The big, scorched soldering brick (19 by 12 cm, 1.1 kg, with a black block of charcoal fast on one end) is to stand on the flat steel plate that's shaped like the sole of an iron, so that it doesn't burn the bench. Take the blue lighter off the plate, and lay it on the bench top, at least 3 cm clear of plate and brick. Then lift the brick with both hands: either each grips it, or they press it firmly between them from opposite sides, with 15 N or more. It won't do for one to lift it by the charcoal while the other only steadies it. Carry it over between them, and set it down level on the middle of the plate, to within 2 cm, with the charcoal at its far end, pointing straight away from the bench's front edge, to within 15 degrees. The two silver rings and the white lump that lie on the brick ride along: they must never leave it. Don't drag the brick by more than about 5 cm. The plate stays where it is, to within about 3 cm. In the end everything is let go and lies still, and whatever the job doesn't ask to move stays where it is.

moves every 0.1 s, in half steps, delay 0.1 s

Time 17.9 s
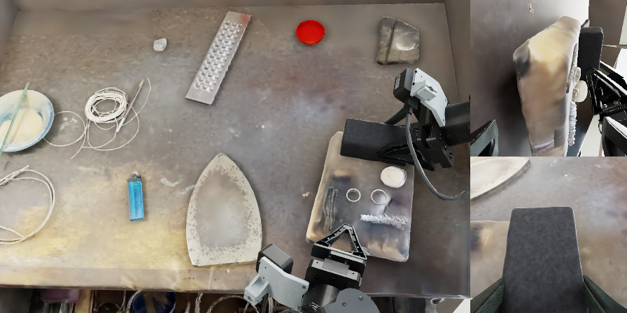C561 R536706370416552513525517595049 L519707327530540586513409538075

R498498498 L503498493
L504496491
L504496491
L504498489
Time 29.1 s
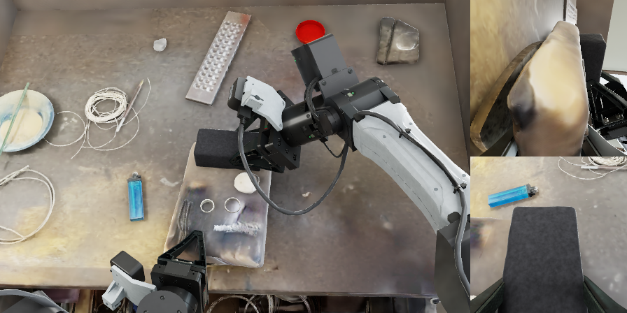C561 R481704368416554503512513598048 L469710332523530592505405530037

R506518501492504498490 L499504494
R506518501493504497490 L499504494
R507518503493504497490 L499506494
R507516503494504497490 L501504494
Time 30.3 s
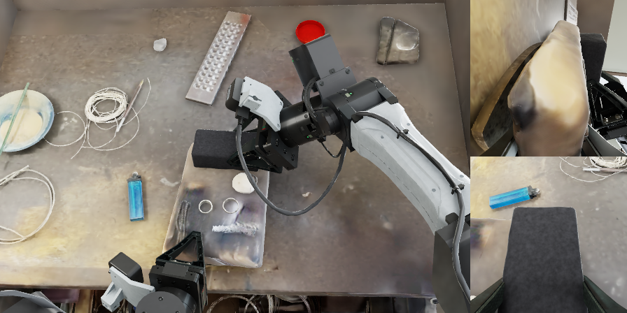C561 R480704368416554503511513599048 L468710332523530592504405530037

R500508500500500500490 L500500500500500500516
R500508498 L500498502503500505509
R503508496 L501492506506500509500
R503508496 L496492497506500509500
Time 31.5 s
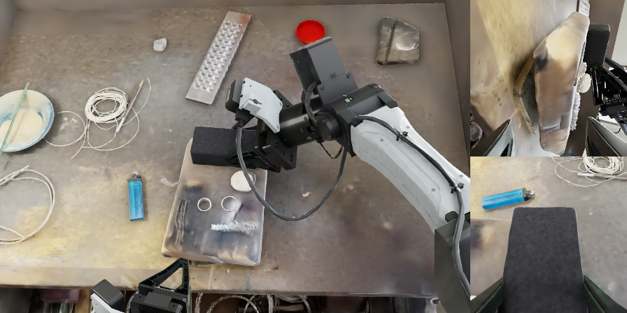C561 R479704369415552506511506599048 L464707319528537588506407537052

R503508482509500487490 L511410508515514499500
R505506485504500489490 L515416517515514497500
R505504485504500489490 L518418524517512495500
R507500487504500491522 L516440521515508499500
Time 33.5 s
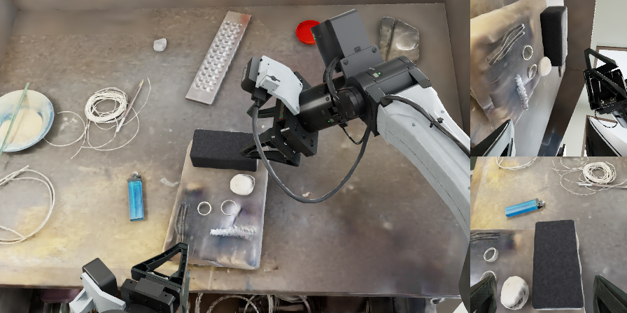C561 R487689366416555505514511598069 L466693320537532587509405531052

R520474504522494492500
R518478503522494492500
R515484505522494492500
R513486505520494492500
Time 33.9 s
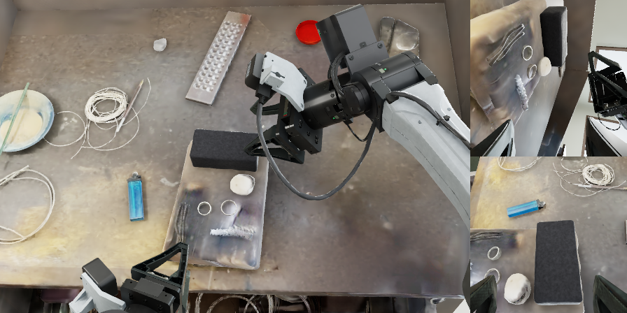C561 R488687366416554505513511598069 L466693320537532587509405531052

R513486505520496492500
R511488504522496492500
R511492504520496492500
R511496504518496491500
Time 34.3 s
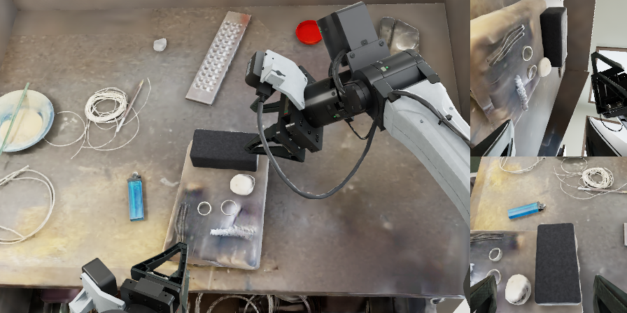C561 R488685366416554506513509599069 L466693320537532587509405531052

R511510504512496490500
R509518504508498491500
R505514505505498495500
R502510502
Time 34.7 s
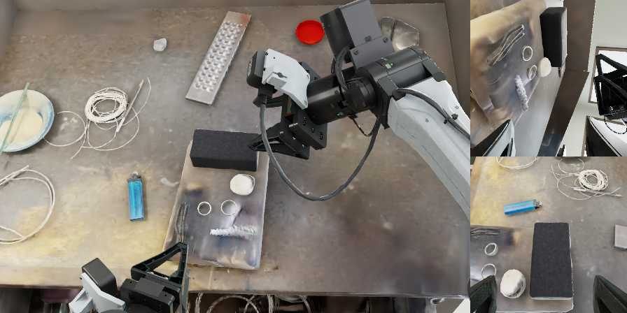C561 R489684366418556508511502599069 L466693320537532587509405531052

R500508500
R498508500
R498508500
R498508500
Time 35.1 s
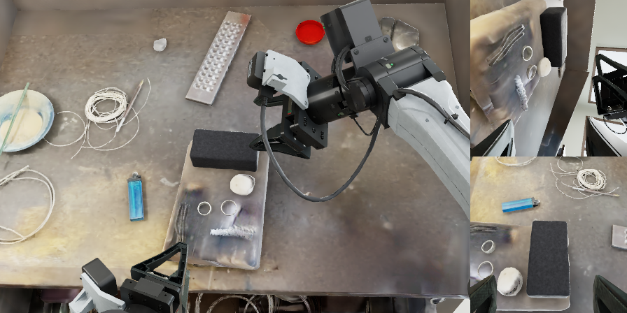C561 R490684366418557509511500599069 L466693320537532587509405531052

R498508500
R498506500
R498506500
R498506502
R498506502
R498506502
R498506500
R498508500
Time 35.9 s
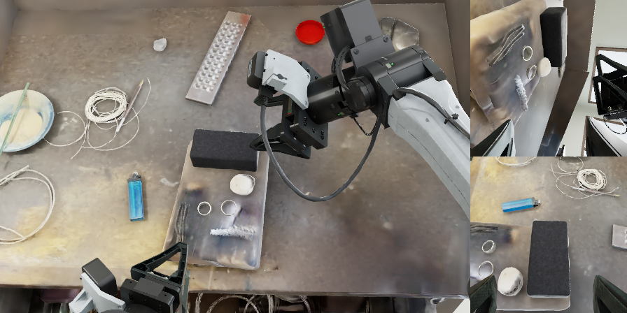C561 R489684366418557509511500599069 L466693320537532587509405531052

R498506500
R498504500
hold
hold
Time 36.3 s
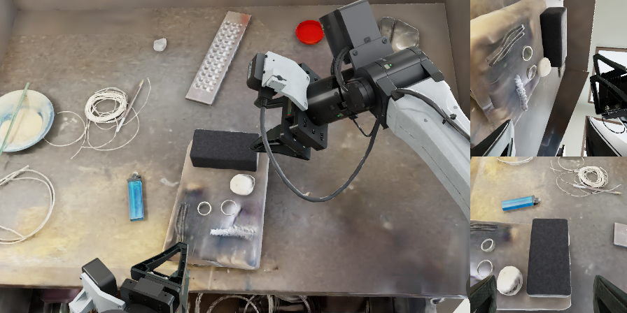C561 R489685366418557508511501599069 L466693320537532587509405531052

R498496500
hold
hold
hold
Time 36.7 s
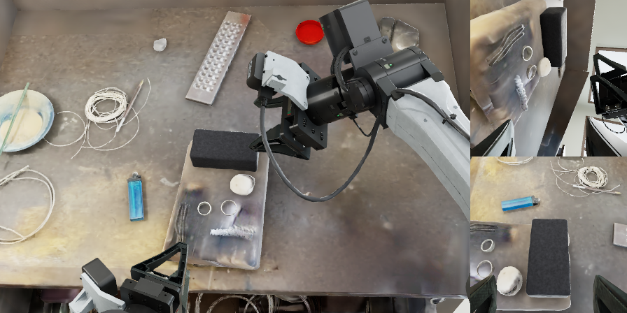C561 R489685366418557508511501599069 L466693320537532587509405531052

hold
hold
hold
hold
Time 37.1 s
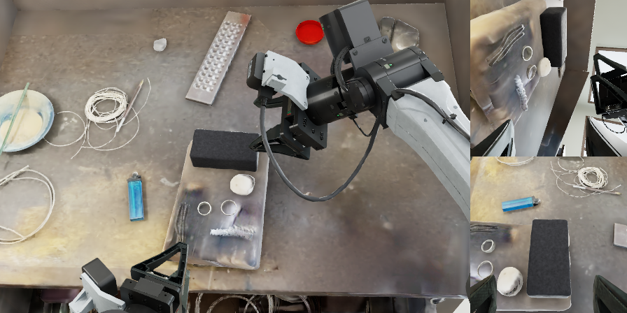C561 R489685366418557508511501599069 L466693320537532587509405531052

hold
hold
hold
hold
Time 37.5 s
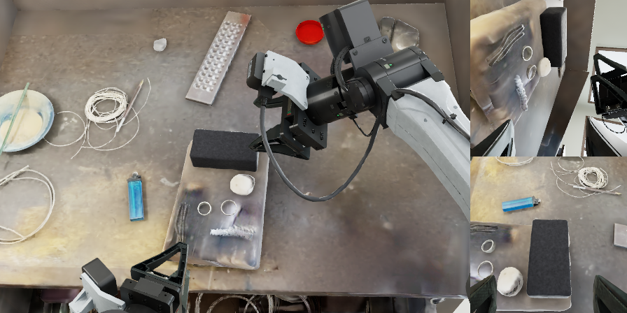C561 R489685366418557508511501599069 L466693320537532587509405531052

done
